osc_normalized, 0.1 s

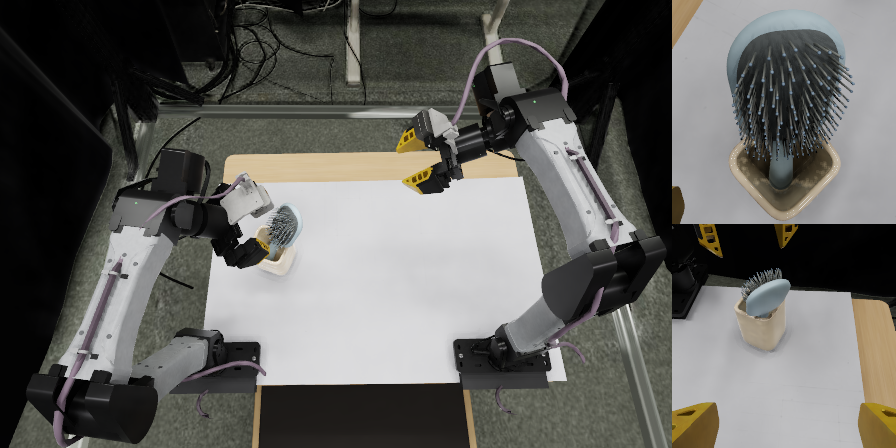R 311 -88 302, -8 89 -45, 100 9 0, 60. L 230 198 215, 20 -51 -83, -89 -46 7, 93. Camera -37 34 900, 37 1 -93, -1 -100 -1

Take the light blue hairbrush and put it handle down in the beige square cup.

[0.000, 0.000, 0.000, 0.000, 0.000, 0.000, -0.30, 0.004, 0.013, 0.026, -0.003, -0.007, 0.001, -1.00]
